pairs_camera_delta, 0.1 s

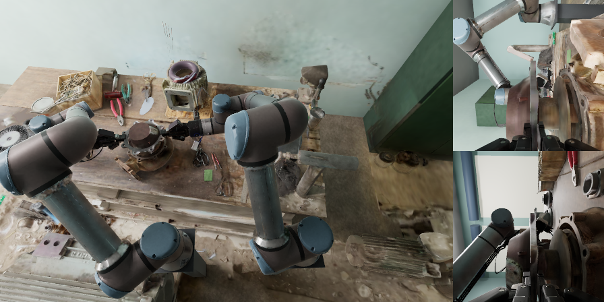R -278 -79 1052, -99 15 -6, 3 52 85, 10. L -452 -57 1044, 99 -10 4, 2 52 85, 10. Camera 1009, -2 -52 -85

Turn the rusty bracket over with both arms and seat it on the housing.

R: position x=+0 y=+5 z=+1 rotation rx=+0.3 ry=+0.8 rz=+2.4 grip=-10 | L: position x=+0 y=-2 z=+5 rotation rx=+0.2 ry=+1.6 rz=+1.8 grip=-10
